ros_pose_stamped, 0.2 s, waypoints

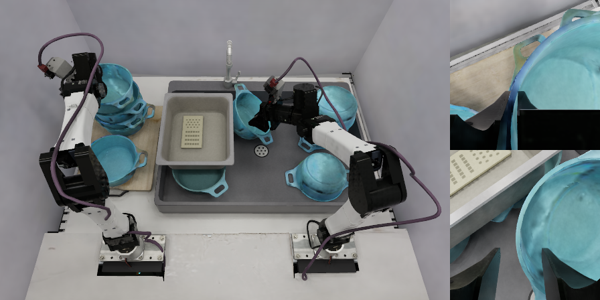R 383 -91 182, 46 80 -39, 81 -56 -19, 38. L 416 467 238, 44 67 -59, 88 -44 16, 9. Camera -190 30 975, 50 -2 -87, -1 -100 2
right_pose: {position: {x: 0.3829, y: -0.0912, z: 0.1824}, orientation: {x: -0.760, y: -0.341, z: -0.449, w: 0.324}}
right_gripper: {position: 0.0382}
left_pose: {position: {x: 0.4156, y: 0.4666, z: 0.2380}, orientation: {x: -0.740, y: -0.499, z: -0.416, w: 0.173}}
left_gripper: {position: 0.0085}

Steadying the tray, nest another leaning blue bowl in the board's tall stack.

right_pose: {position: {x: 0.3827, y: -0.0912, z: 0.1822}, orientation: {x: -0.760, y: -0.341, z: -0.448, w: 0.324}}
right_gripper: {position: 0.0395}
left_pose: {position: {x: 0.4231, y: 0.4619, z: 0.2268}, orientation: {x: -0.740, y: -0.499, z: -0.426, w: 0.147}}
left_gripper: {position: 0.0000}
